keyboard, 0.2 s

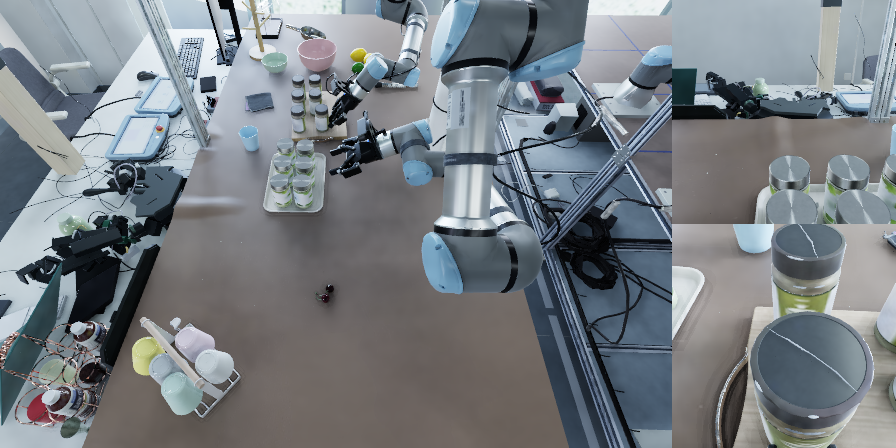R -37 970 1212, -61 79 -6, -10 0 100, 36. L -29 809 807, -91 42 3, 3 0 100, 84. Camera 1018, -1 82 57, 100 1 0

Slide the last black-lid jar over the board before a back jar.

R> a9 f1 s2 x1
